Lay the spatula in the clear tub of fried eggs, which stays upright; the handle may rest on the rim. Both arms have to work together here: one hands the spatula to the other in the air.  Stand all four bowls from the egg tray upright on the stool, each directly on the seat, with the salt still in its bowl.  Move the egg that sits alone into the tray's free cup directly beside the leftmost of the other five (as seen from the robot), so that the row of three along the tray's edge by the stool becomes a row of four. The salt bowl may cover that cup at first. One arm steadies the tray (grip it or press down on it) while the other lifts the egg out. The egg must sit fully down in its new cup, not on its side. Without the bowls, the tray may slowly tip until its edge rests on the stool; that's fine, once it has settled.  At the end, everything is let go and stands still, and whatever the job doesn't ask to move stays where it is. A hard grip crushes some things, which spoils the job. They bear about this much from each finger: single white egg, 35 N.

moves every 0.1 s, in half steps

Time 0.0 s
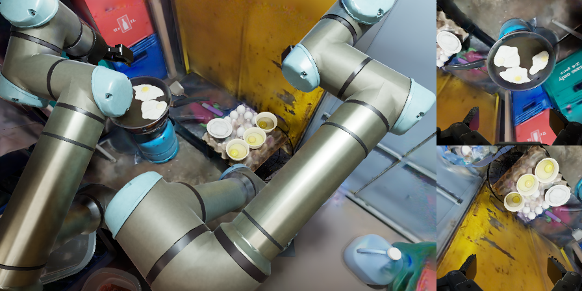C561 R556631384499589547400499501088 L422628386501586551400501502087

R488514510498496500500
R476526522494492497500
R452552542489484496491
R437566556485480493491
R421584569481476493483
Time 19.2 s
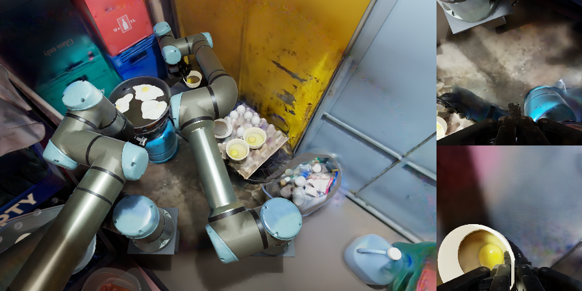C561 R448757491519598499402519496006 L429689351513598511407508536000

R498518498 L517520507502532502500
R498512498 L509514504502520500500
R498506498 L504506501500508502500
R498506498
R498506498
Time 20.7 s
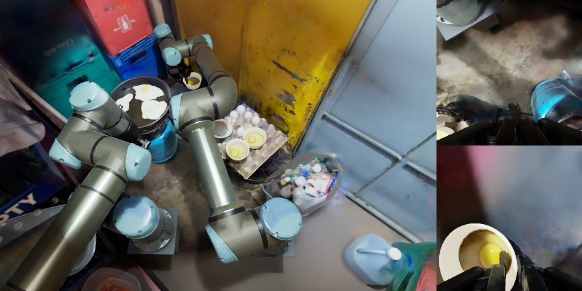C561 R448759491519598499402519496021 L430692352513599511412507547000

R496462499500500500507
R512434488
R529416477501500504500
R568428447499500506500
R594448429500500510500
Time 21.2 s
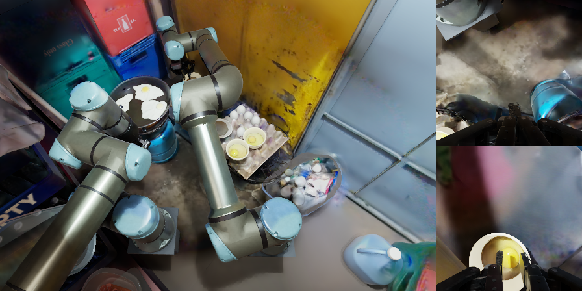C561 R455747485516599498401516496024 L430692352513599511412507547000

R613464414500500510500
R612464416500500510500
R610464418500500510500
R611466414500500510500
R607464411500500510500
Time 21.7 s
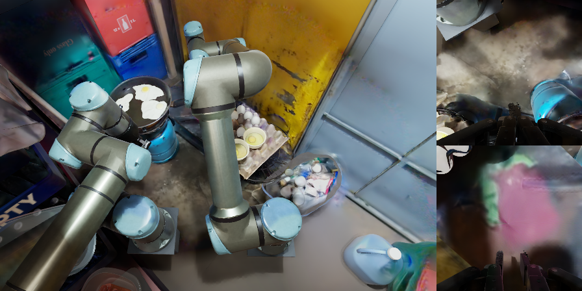C561 R480740465508600498400508496024 L430692352513599511412507547000

R608466409498500510500
R604466409500500510500
R604468405500500510500
R601466402500500510500
R599468402498500510500
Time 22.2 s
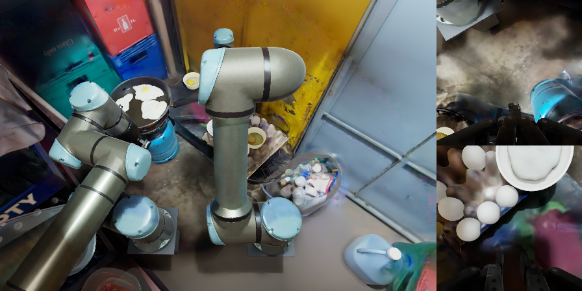C561 R503734443501600496400500496024 L430692352513599511412507547000

R597468399500500510500
R596468397500500510500
R594468395500500510500
R592468394501502508500
R590470392501502508500
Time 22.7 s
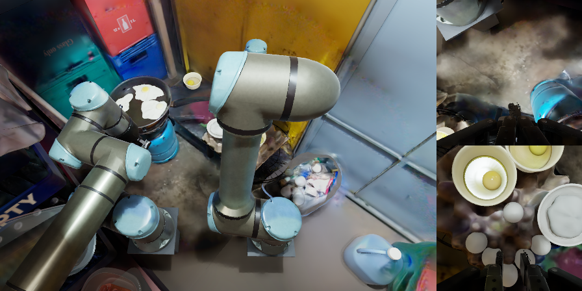C561 R525728419493600496400493497024 L430692352513599511412507547000

R586468391501500508500
R585472389498500510500
R585474389498500510500
R572498403499500508500
R559518419501500506500
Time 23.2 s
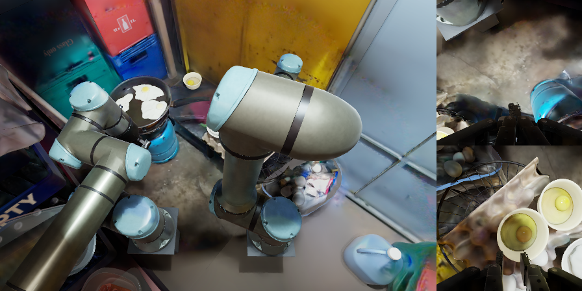C561 R543724395486599495401486497024 L430692352513599511412507547000

R531536453
R514534478
R500522498
R500510498
hold
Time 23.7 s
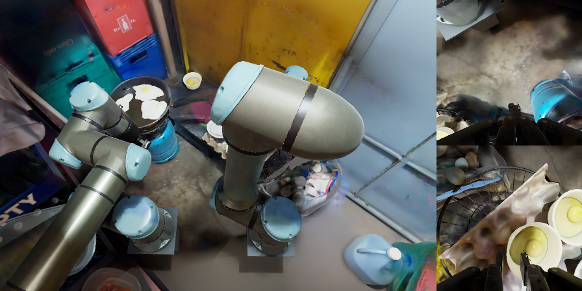C561 R545729391485599495401485497024 L430692352513599511412507547000

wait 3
R500512502
R500524502
R498542502
R496548499500500502500
R494548499
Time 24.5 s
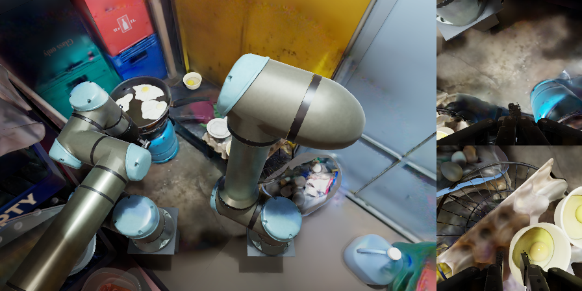C561 R545736391485599496401485497024 L430692352513599511412507547000

R494542499
R494534499
R494530499
R496516499500500502476
R498508500500500502476
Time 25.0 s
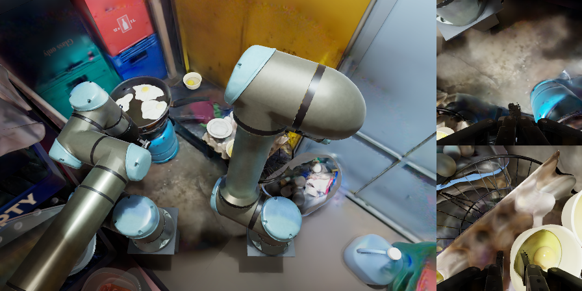C561 R544742391484599496401484497015 L430692352513599511412507547000

R500500498500500500477
R500500500500500500493
R500500500500500500495
R498500500500500500494
R500500500500500500494
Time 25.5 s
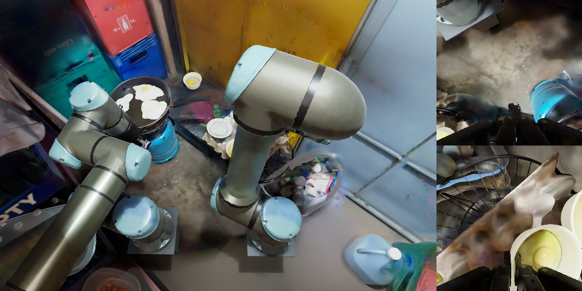C561 R544742391484599496401484497006 L430692352513599511412507547000

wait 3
R500480500
R500462500
R489434516
R476424530
R443444567
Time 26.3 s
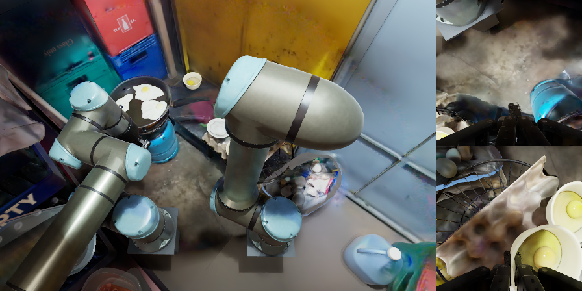C561 R542731395484599496401484497006 L430692352513599511412507547000

R421474592
R401500610
R399504610502500502494
R396506607
R396504605
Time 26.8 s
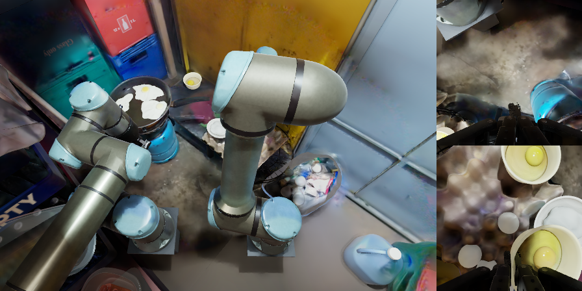C561 R520730418483598497402483497006 L430692352513599511412507547000

R392502603502500502495
R391502600
R385504595
R384504593
R383510589500500502495
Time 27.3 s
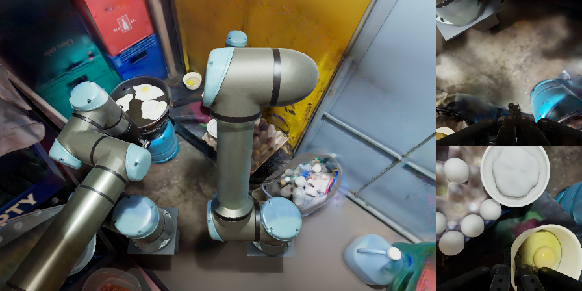C561 R495730441482598497402482497006 L430692352513599511412507547000

R380512590
R379520584502500502494
R376522581
R375530575
R373532575500500502495
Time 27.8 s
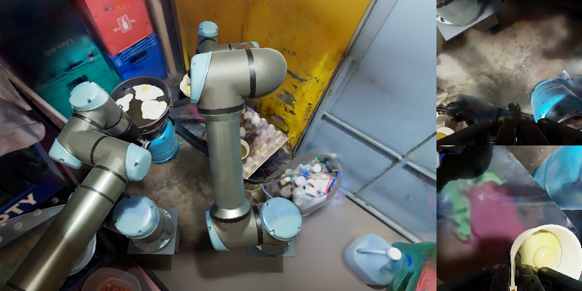C561 R468735460481598498402481497006 L430692352513599511412507547000

R383546566
R391556564502500502494
R430580540
R459596523
R489588504
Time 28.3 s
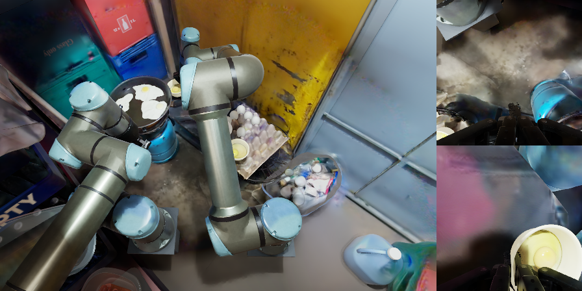C561 R450750470480598499402480496006 L430692352513599511412507547000

R493568503
R498542500
R498532498
R498516498
R498508498
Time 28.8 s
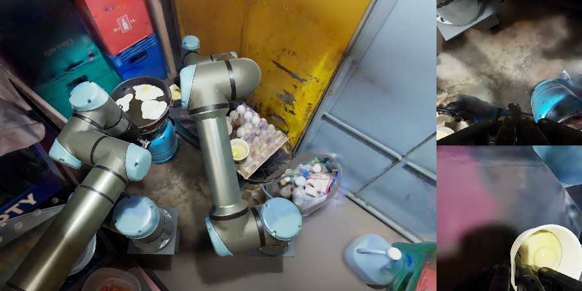C561 R450758471480598499402480496006 L430692352513599511412507547000

R500504498
R500504498
hold
hold
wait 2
R500500500500500500518
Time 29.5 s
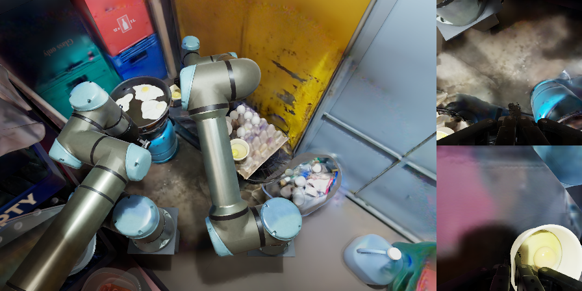C561 R450759471480598499402480496006 L430692352513599511412507547000

R500500500500500500518
R502480500500500500518
R504460501500500500507
R530432491502494500500
R556418484504488499500
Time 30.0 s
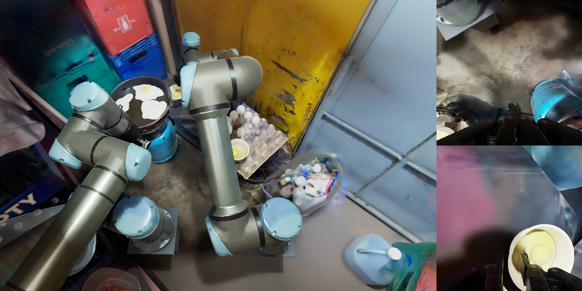C561 R453752469480598499402480494024 L430692352513599511412507547000

R598430465507478495500
R622448455509472494500
R639462448509468494493
R639460448509468494493
R639454450512466492491
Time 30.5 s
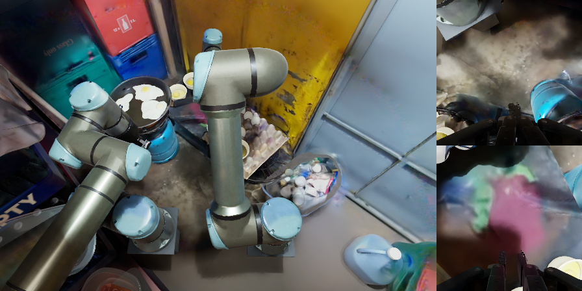C561 R480741459484599501405485472017 L430692352513599511412507547000

R637450449514466492500
R635444451518466493500
R633440451518466491500
R626436441520462489500
R621432436520460489500
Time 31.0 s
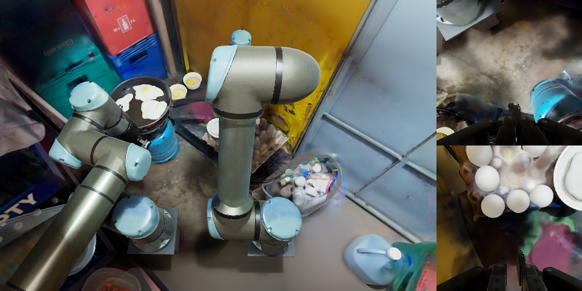C561 R510729446490599510417497445015 L430692352513599511412507547000

R574440405523462484500
R533448382524466478500
R471466369522476469500
R441478376518484467500
R409492384516492468500
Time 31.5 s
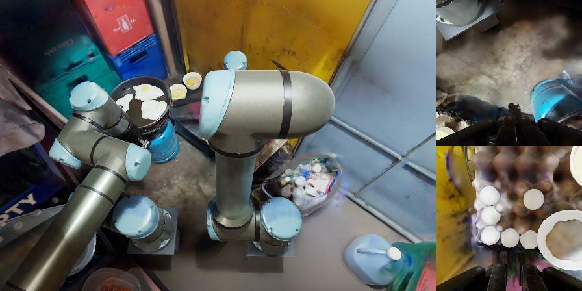C561 R510721420506597525432522430015 L430692352513599511412507547000

R405496385515492472500
R400502391513492474500
R400502391513492474500
R415520410512494476500
R430536425512496480500
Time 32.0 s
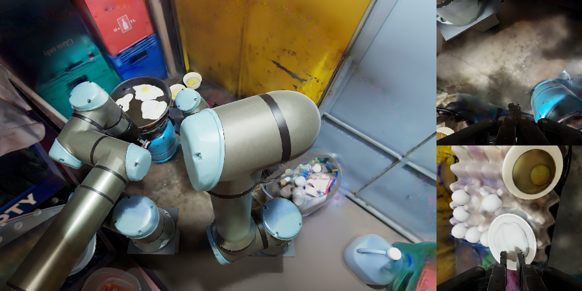C561 R488723396523591535443542430015 L430692352513599511412507547000

R464548463506498489500
R484544485
R502526502
R500510500
hold
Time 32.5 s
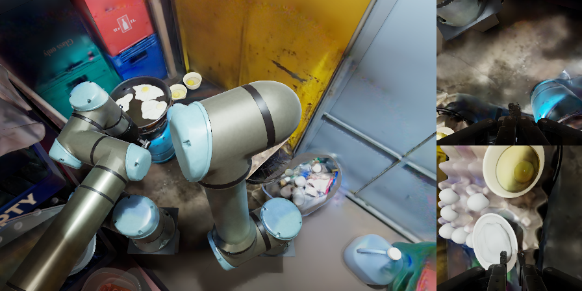C561 R485730393526589537444545430015 L430692352513599511412507547000

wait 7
R502514502
R504528503
R505546505
R507552505500500498500
R508550510
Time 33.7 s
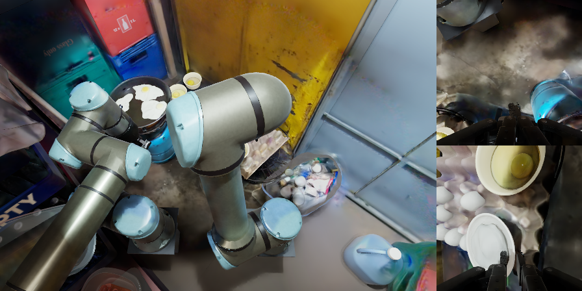C561 R486737394526589537444545430015 L430692352513599511412507547000

R510544510
R510534510
R509528508
R505516505500500500485
R502508502500500500485
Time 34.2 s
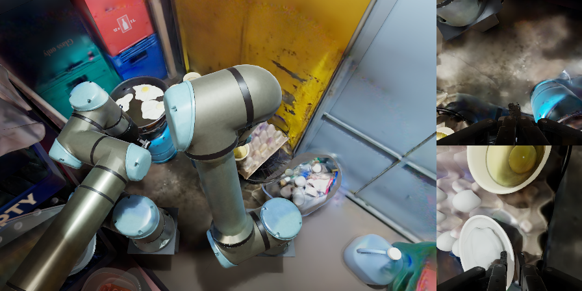C561 R488743396527589537445546431010 L430692352513599511412507547000

R500502500500500500486
hold
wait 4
R500482498
R500462498
R514434511500492500496
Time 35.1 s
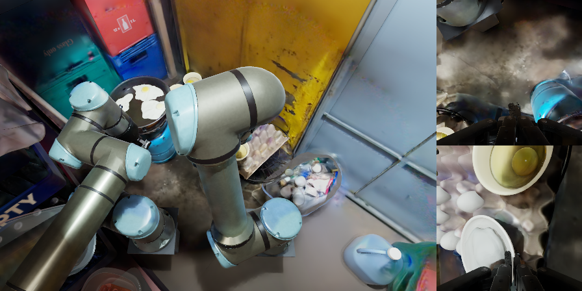C561 R488739396526589537445546430004 L430692352513599511412507547000

R528424525502486500496
R565444556504466501496
R590476575506450501496
R609500597508434499496
R604504600508430499496
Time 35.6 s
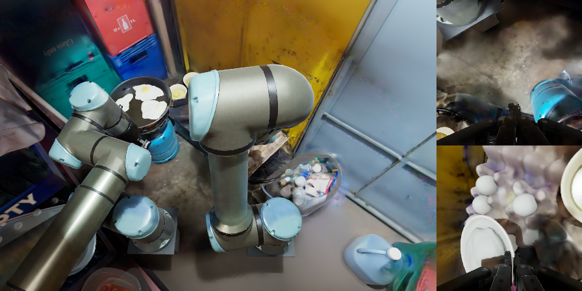C561 R504731411512587547471549418004 L430692352513599511412507547000

R579504605508426499496
R555502603508426499496
R512502602508424499496
R489504598508424499496
R445514592508424501496
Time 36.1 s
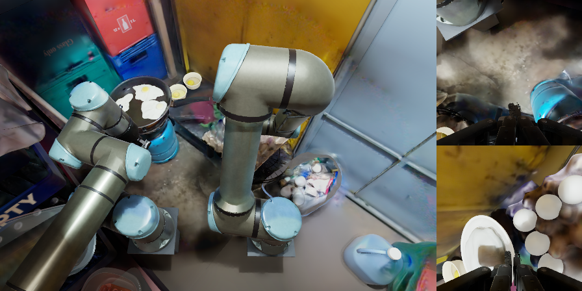C561 R511732434482584551521554418004 L430692352513599511412507547000

R421522590508426501496
R391534578508430501496
R378538570506434499496
R378552557506440499496
R389562551506444501496
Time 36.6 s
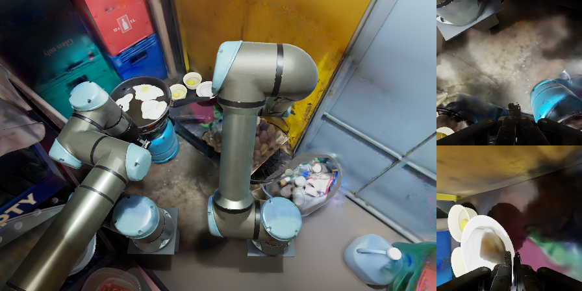C561 R487741451457582539558558443004 L430692352513599511412507547000

R429584532504466501496
R458596517502484500496
R487586504
R493566503
R500540500
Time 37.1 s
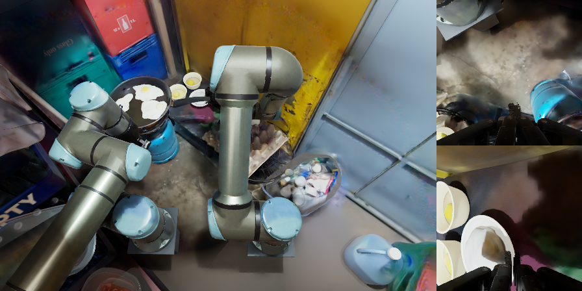C561 R479758454453581535564559450004 L430692352513599511412507547000

R500530500
R500514500
R500506502
hold
hold
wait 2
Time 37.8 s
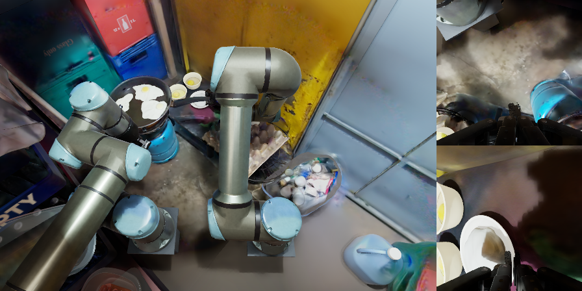C561 R479761454453581535564559450004 L430692352513599511412507547000

R500500498500500500514
R500500498500500500509
R505484495500500500509
R509464494
R522436478500496498500
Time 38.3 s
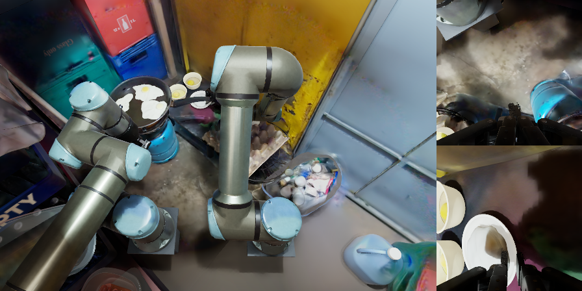C561 R481758453453581535564558450013 L430692352513599511412507547000

R531420465499494496500
R549416431498482489507
R559426409499472486507
R571436389499464484512
R569440386499464484506
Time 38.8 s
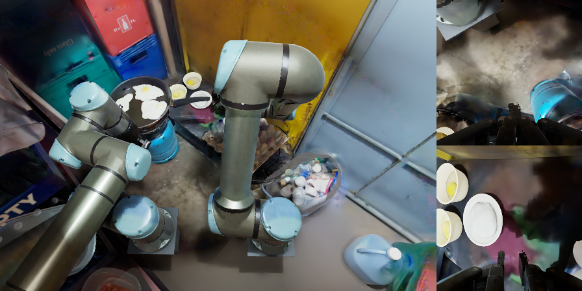C561 R492742435455586525577551462023 L430692352513599511412507547000

R571446385497462481506
R571452385500460480500
R574462383498460479500
R574466379500460480500
R574464381498460479500
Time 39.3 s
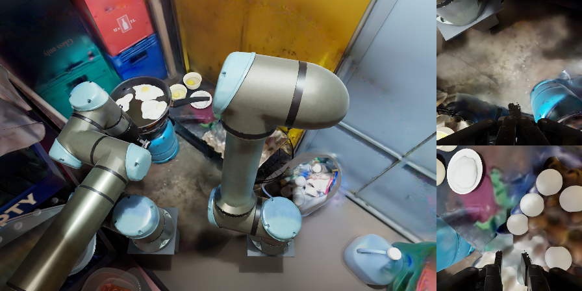C561 R509732408464593510592538488026 L430692352513599511412507547000

R574462379500460480500
R572460383498460479500
R572460381498458479500
R561480399497464481500
R550506413499472486500
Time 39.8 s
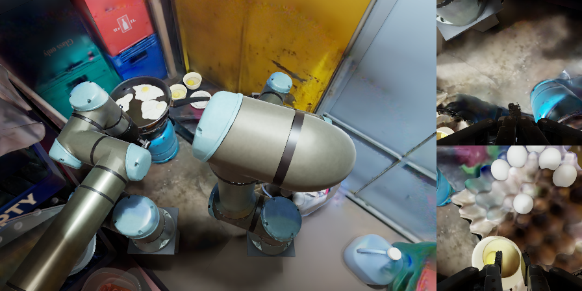C561 R524726383477597499596523516026 L430692352513599511412507547000

R525528452499486492500
R510532477501494496500
R498522498
R498510498
hold
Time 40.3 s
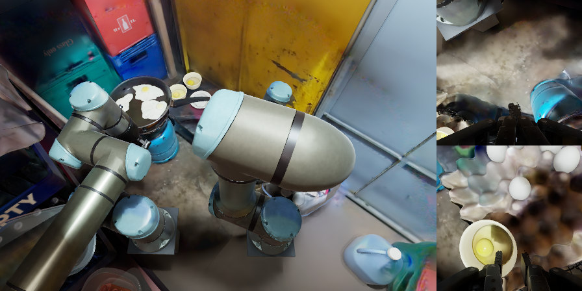C561 R526730378479598498596520520026 L430692352513599511412507547000

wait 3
R502512502
R502526502498498502500
R500544502
R498548500
R496546501
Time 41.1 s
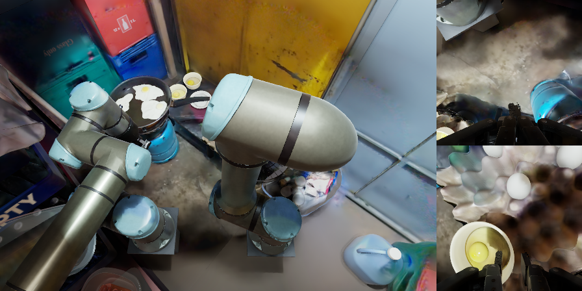C561 R526737379479598497595521521026 L430692352513599511412507547000

R494540499
R492534499
R492530499
R494516499500500502474
R498506498500500502474
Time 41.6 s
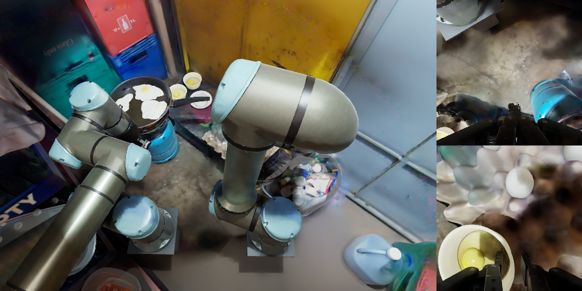C561 R525743379479598497595522521018 L430692352513599511412507547000

R500500498500500502475
R500500498500500500490
hold
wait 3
R500480500
R500462500
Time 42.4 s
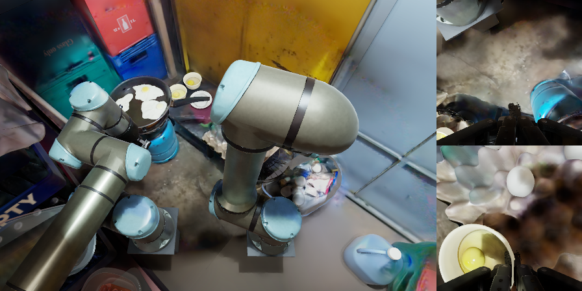C561 R525742378478598497595522521005 L430692352513599511412507547000

R498434522
R497426542
R488446591
R483478621
R466502644498500500496
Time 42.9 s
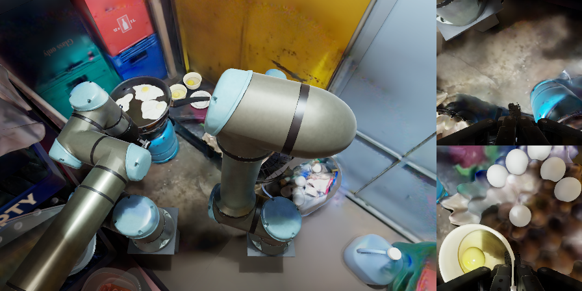C561 R523731395478598497595522521005 L430692352513599511412507547000

R456504643
R434508632
R421510626498500500496
R403522609
R395532601
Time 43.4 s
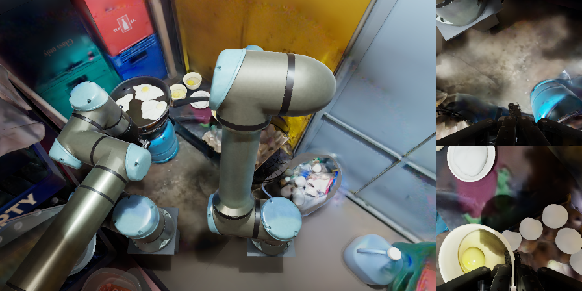C561 R506734423479598496595521521005 L430692352513599511412507547000

R394554581498500498496
R402566572
R435588543
R463598526
R489588506
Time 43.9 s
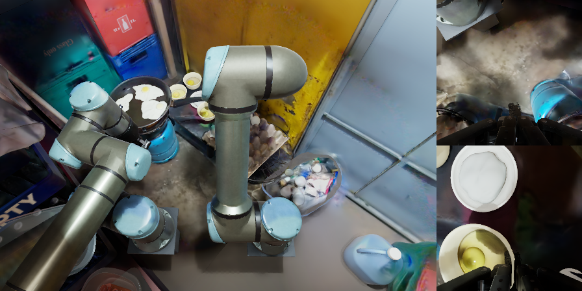C561 R491751435480598495596520521005 L430692352513599511412507547000

R493568503
R500542500
R500532500
R500516500
R500508500
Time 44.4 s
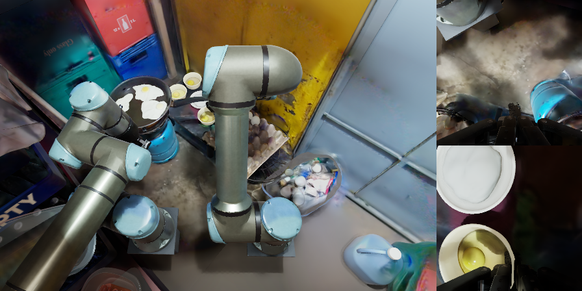C561 R490759435480598495596520521005 L430692352513599511412507547000

hold
hold
R500500502500500500520 L513506506498502498500
R500500502500500500520 L527514511499504496500
R502482500500500500520 L557530524497508491500
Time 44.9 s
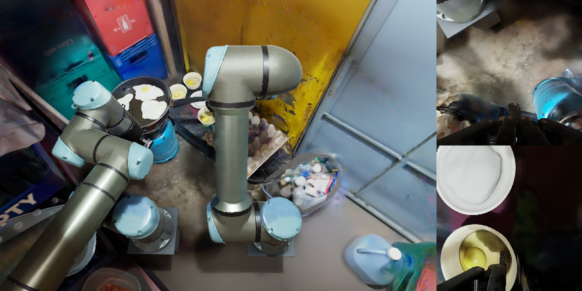C561 R490759435480598495596521521020 L434693353515598510413509549000

R502466498500500500508 L574540529496510487500
R511438496498502500500 L600554540495514485500
R516424491498506500500 L610560544495516483500
R528424479492520499519 L621564548495518483500
R532434469488532498519 L619564548493518482500
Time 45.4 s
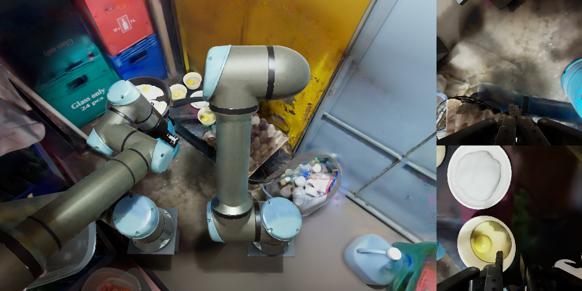C561 R493746433480598494597521513031 L457705363528596504421521558000

R537448462482540497534 L619564548493520482500
R538452458485538495521 L619564548493520482500
R547464452481544495521 L619562550495518481500
R553472442479550494509 L621562550495518481500
R562488436475560493506 L616568547495518481500
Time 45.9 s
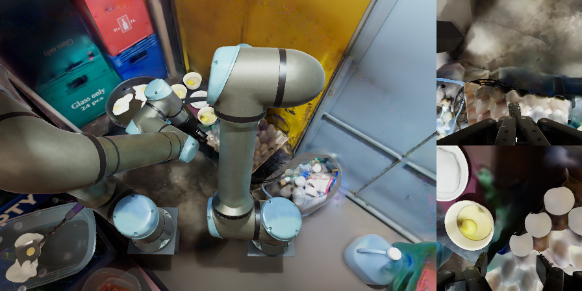C561 R504737422480597486596516476064 L483719374542591495434534567000

R563498430475564493500 L614572545495520481500
R566494428473566493500 L592580533497514485500
R564484428473566493500 L573584523497510491500
R553488442479554494500 L545588510
R543504455483544495500 L533588506
